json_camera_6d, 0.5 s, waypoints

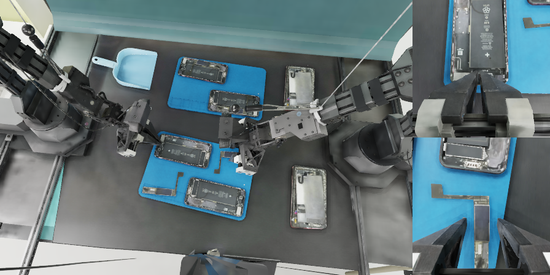R 80 45 802, -44 32 84, 9 -91 39, 36. L -147 12 802, 66 43 61, -22 89 -39, 0. Camera 778, 2 -39 -92
{"right": {"position": [0.080, 0.045, 0.802], "rotation": [-0.895, -0.249, -0.370, 0.093, -0.915, 0.393], "gripper": 0.036}, "left": {"position": [-0.147, 0.012, 0.802], "rotation": [0.719, -0.125, -0.684, -0.218, 0.894, -0.392], "gripper": 0.000}}

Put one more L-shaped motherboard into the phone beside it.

{"right": {"position": [0.081, 0.049, 0.811], "rotation": [-0.897, -0.248, -0.365, 0.094, -0.916, 0.391], "gripper": 0.036}, "left": {"position": [-0.148, 0.016, 0.812], "rotation": [0.721, -0.122, -0.682, -0.218, 0.895, -0.390], "gripper": 0.000}}
